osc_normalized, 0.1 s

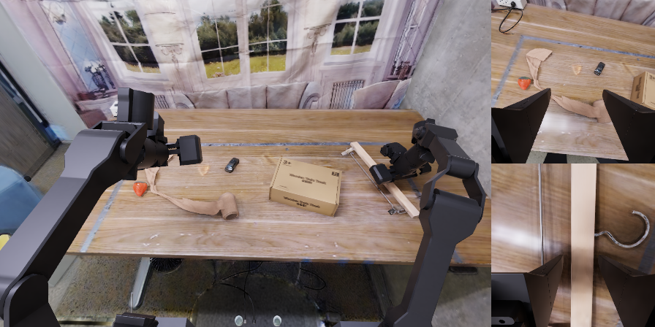R 484 -442 19, 23 6 -97, 27 -96 0, 44. L 361 229 253, 70 0 -72, 9 -99 8, 67. Camera -47 26 653, 69 3 -72, 2 -100 -2

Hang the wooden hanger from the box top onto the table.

[-0.004, 0.002, 0.015, 0.000, 0.000, 0.000, -0.06, 0.050, -0.102, -0.047, -0.089, 0.070, 0.082, -0.66]
